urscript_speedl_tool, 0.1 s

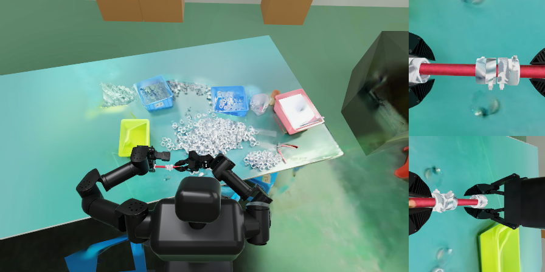R -143 1293 555, -88 47 2, 2 0 100, 13. L -292 1320 557, 0 100 -1, -2 -1 -100, 25. Camera 1345, 2 86 51, 100 -2 0

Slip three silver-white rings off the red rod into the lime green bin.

speedl(in_tool([0.000, 0.000, 0.000, 0.00, 0.00, 0.00]), a=5) # right
rq_move(255) # right
speedl(in_tool([-0.061, -0.002, -0.001, 0.00, 0.00, 0.00]), a=5) # left
rq_move(255) # left
